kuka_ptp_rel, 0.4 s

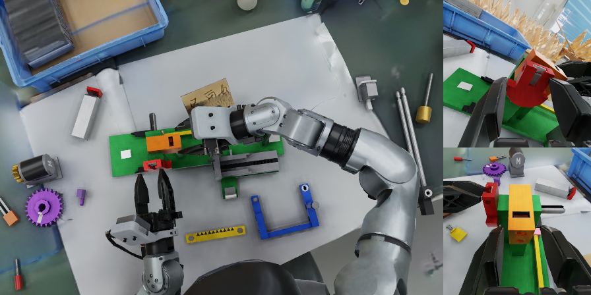R joints -70 -47 55 3 53 18 38, 309 28 119, 14 88 -46, 99 -16 -1, 35. L joints -7 49 -53 -28 -42 -39 40, 262 99 111, 99 -16 0, -14 -85 50, 42. Camera 155 4 824, 17 -5 -98, -30 -95 0

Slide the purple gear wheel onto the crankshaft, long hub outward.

R: PTP_REL {A1 0.55, A2 -6.35, A3 -2.15, A4 -4.60, A5 2.58, A6 0.92, A7 1.06}
R: GRIP(35.7)
L: PTP_REL {A1 3.85, A2 4.79, A3 -0.39, A4 -4.14, A5 2.63, A6 -0.52, A7 0.31}
